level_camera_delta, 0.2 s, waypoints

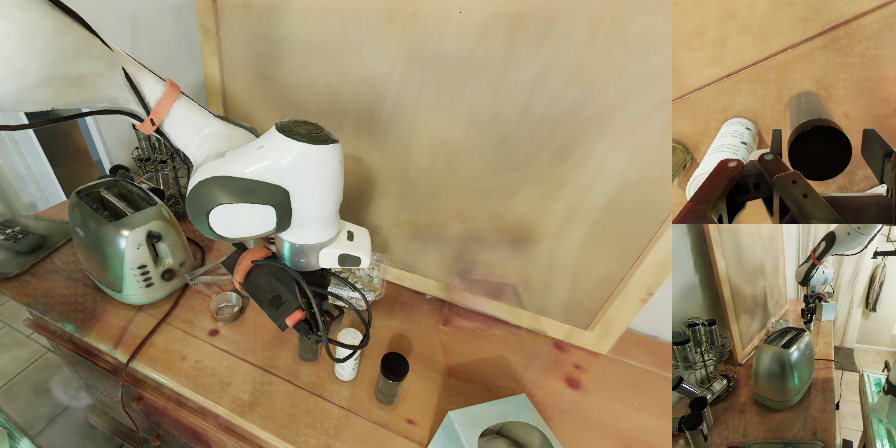R -20 467 354, 0 100 0, -68 0 73, 61. Camera 544, 4 58 81, 100 -6 0

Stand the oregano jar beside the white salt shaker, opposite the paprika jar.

R498431499499500500501
